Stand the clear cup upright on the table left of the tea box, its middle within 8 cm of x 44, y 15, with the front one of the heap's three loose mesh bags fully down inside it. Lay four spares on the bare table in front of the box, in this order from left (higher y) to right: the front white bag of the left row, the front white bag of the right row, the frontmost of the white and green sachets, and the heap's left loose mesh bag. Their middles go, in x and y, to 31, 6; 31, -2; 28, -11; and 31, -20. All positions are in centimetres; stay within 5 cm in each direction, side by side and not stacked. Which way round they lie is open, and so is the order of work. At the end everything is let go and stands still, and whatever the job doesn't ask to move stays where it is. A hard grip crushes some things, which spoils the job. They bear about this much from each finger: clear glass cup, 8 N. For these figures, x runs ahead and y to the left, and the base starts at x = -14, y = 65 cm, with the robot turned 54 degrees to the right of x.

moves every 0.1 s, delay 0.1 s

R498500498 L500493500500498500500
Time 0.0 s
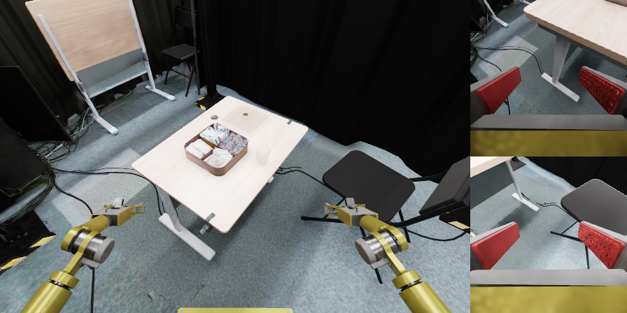C546 R602705373502570571600496501084e607643234 L389704375498570572600502501085e387643236 E500547

R497496497 L499486500501496499500
R491495492e511499494 L505475498501493499500
R486494488e514499491 L508468495501491499500
R482493483 L524466488502489499500
R477492480 L535469480502487499500e546498487
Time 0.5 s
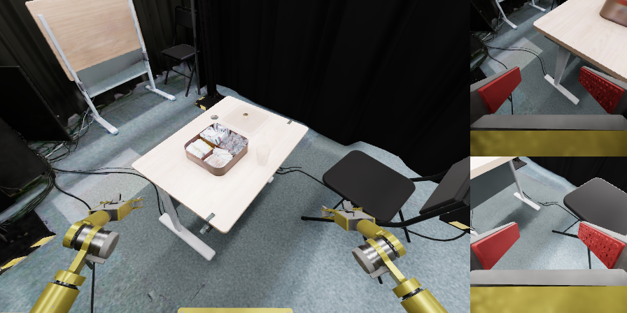C546 R597704369502570571600496501084e609642230 L391692373489568572599503512084e397643234 E500547

R474492477e495500482 L544474475502487498500e542495484
R472491475e498499481 L546476474502488500500
R472491474 L546478474502488499500
R471492474 L544480475502488499500e520495497
R474492476 L538483478501490499500e503501506
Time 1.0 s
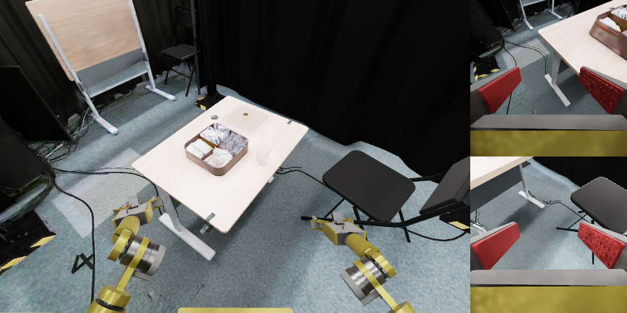C546 R582700355502570571600495501084e603642220 L412678360472566570593501536084e420640227 E500547

R475492478 L534483483501493500500
R480493482e494498487 L526486487501494500500
R483495485e500498491 L522490489501495500500e501501514
R490495491 L515494494501497500500e495503515
R494496494 L509495498501498500500
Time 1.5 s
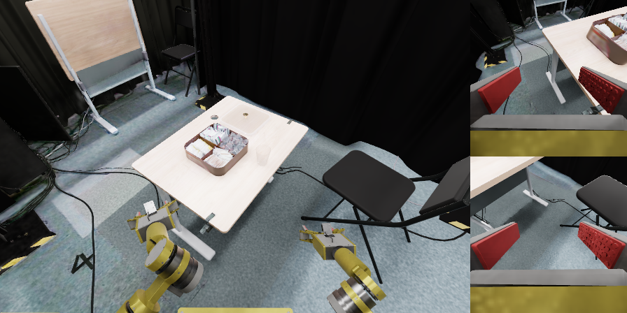C546 R570698345502570571600496501084e597641212 L427671351463564567588501548084e422640231 E500547

R499497498 L504498499
R501498501e505501502 L502501500e497501506
R502498502e505501503 Le495502506
R502498502
R502498502
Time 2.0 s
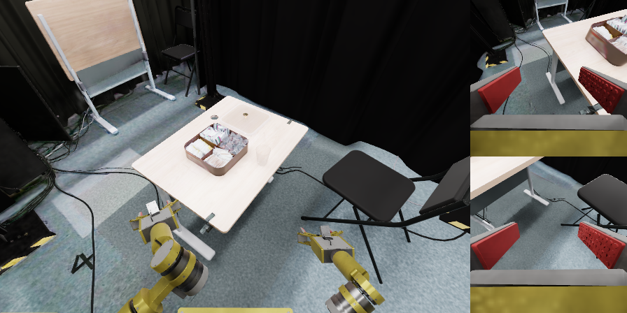C546 R569697343502570571600496501084e597641210 L428670350462564567587501549084e421640234 E500547

R502498502
R501499501
hold
B504499495
B508498489
B512496484
B515495481
B516494480
B516494479
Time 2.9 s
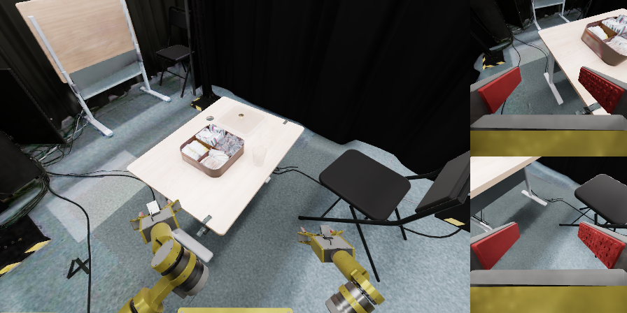C547 R573697345502570571600496502084e602641212 L432670351462564567587500549084e426640234 E500547

B516494479
B516494479
B516494479
B516494479
B516494479
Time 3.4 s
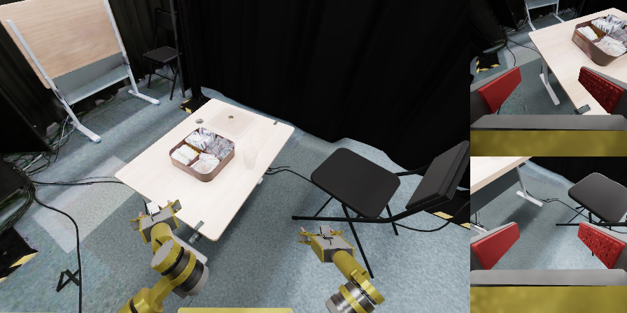C547 R576703345502570571600496502084e605646213 L435676351462564567587500550084e429646234 E500547

B516494479
B516494478
B516494478
B516494478
B516494478
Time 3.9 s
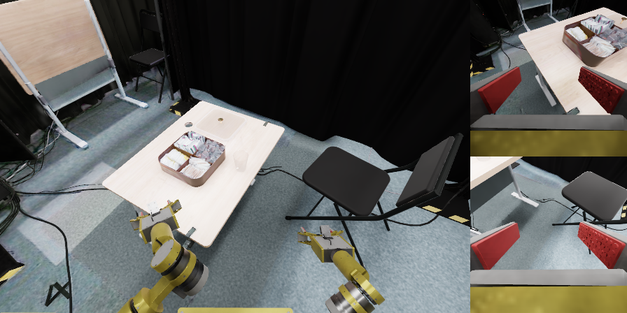C547 R574694346502570571600496501084e602638213 L433667353462564567587500549084e426638237 E500547

B516494479
B516494479
B516494479
B516494479
B516494478
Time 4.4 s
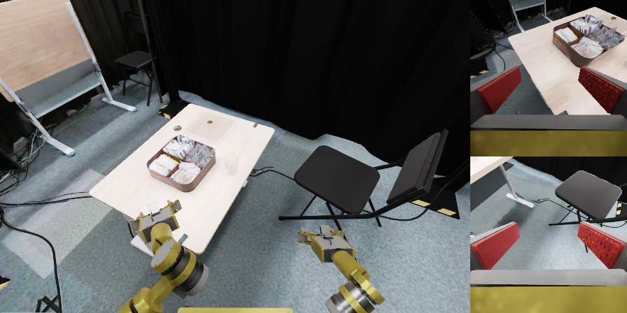C547 R571699342503570571600496500084e598643209 L431672350463564567588500548084e422642233 E500547

B516495479
B516495478
B516495479
B516494479
B516494478
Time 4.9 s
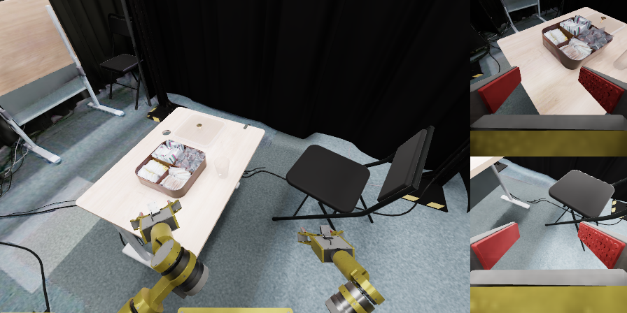C547 R574694348502570571600496501084e602638215 L433667354462564567587500549084e426637237 E500547

B516494478
B516494478
B516494478
B516494479
B516494479
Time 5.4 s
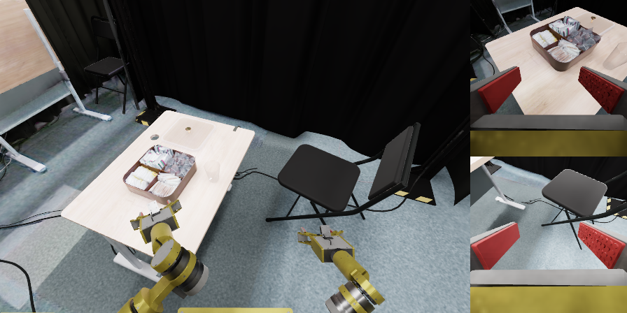C547 R571698342502570571600496501084e598642209 L430671349462564567587500549084e422642232 E500547

B516495479
B516495479
B516495479
B517494478
B517494478
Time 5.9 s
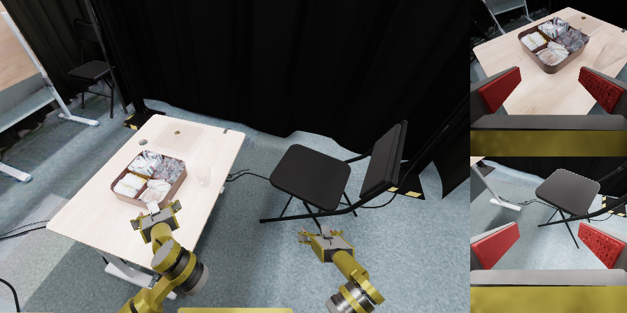C547 R573696344502570571600496501084e601640211 L432669351462564567587500549084e425640235 E500547

B517494478
B516494479
B516495479
B516495479
B516495479
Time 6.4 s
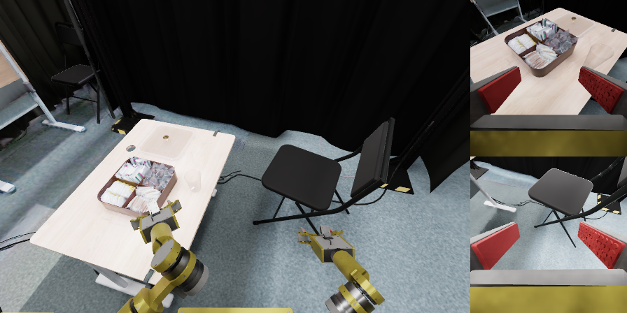C546 R575698345503570571600496500084e601642212 L434671353463564567588500548084e425641237 E500547

B516495478
B516494478
B516494479
B517494479
B517495479
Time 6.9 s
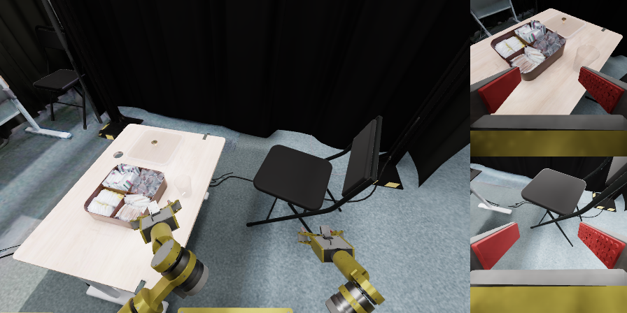C547 R573702347502570571600496502084e601646214 L432675353462564567587500549084e425645236 E500547

B517495479
B516495478
B516495478
B516494478
B516494479
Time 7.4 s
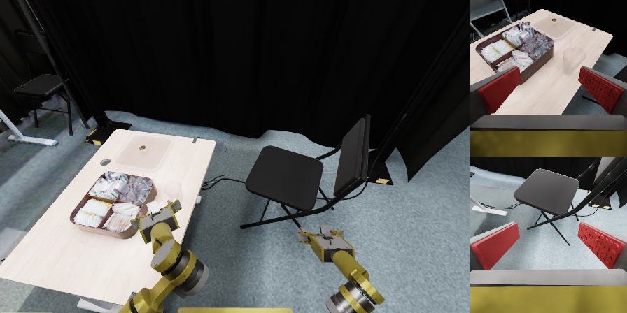C547 R573695344502570571600496501084e600639211 L432668351462564567587500549084e424638234 E500547

B516494479
B517495479
B517495479
B517495478
B512496484
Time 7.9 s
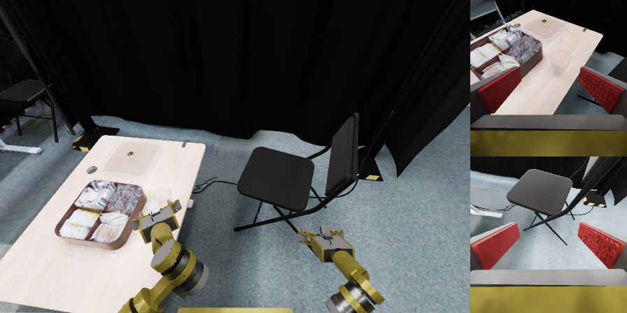C548 R571700341502570571600496502084e600644208 L430673347462564567587500550084e424644230 E500547

B508498490
B504499494
hold
hold
hold
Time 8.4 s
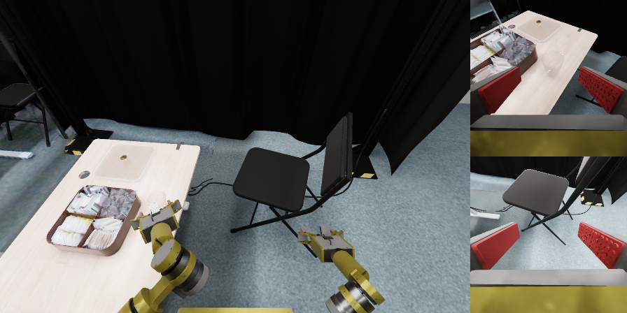C546 R575694346502570571600496502084e604638214 L434667352462564567587500550084e427637236 E500547

hold
hold
L498504505
L497507510
L493513517e480505524
L491518522e472506531
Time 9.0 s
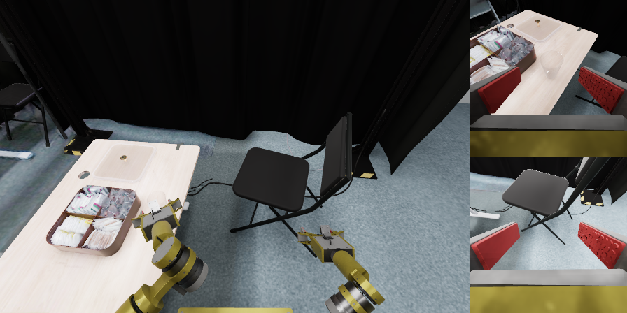C546 R575694347502570571600496502084e604638214 L433670355462564567587500550084e426638238 E500547

L489517526
L489518525
L491516520e479500525
L493512517e477500526
L494506513
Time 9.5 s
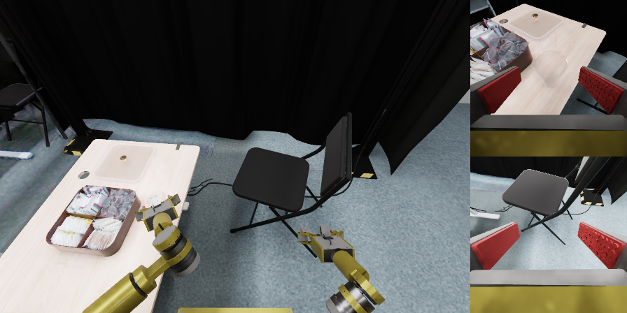C546 R575694347502570571600496502084e604638214 L428679366462564566587500550084e415639251 E500547

L496505508
L498503503e492499509
Le493499507
hold
hold
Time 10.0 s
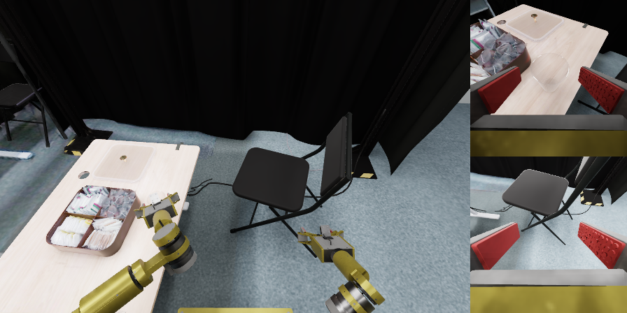C546 R575694347502570571600496502084e604638214 L427681369461564567587501550084e411639256 E500547

hold
L499507503
L498513505
L497521508
L495528510e487498514
L495527509e486497515
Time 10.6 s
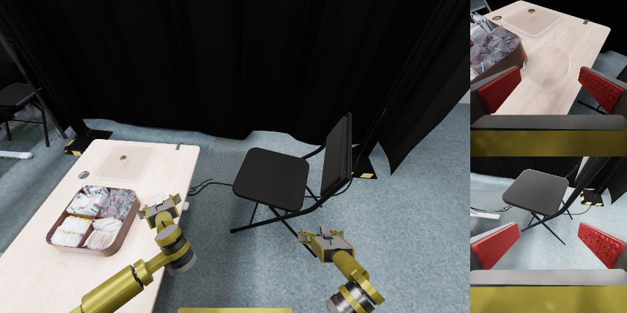C546 R575694347502570571600496502084e604638214 L427688372462564567587500550084e410639257 E500547

L494521509
L496515506
L497510503
L499505502
Le496499504
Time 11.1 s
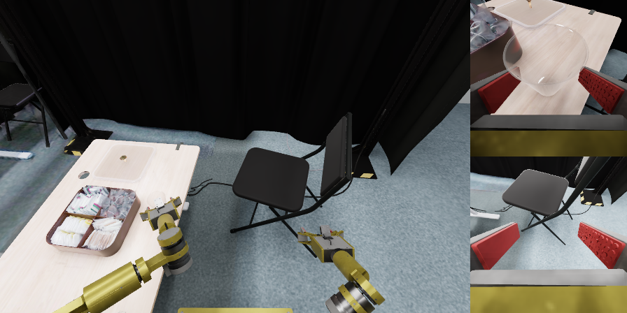C546 R575694347502570571600496502084e604638214 L425697375462564567587500549084e406638261 E500547

Le496499504
hold
hold
hold
L500500500499500500483
L500500500500500500483
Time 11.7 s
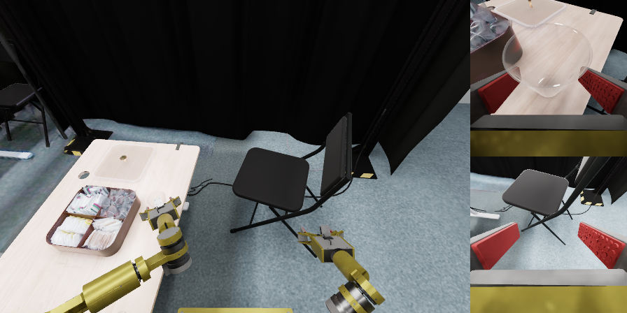C546 R575694347502570571600496502084e604638214 L424697375462564567587500550083e405637263 E500547

L500500500500500500487
hold
L500500500500500500505
hold
hold
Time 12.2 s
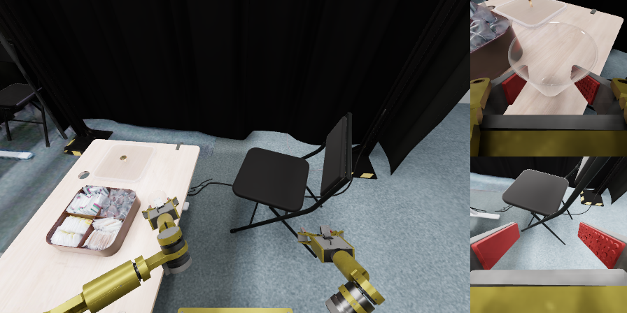C546 R575694347502570571600496502084e604638214 L424697375462564566587500550066e406637263 E500547

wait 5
L500492500
L500485500500498500500
L500476498500496499500
L500469495500496499500
L496473483500495500500e500501497
L492479471500494500500e498503490
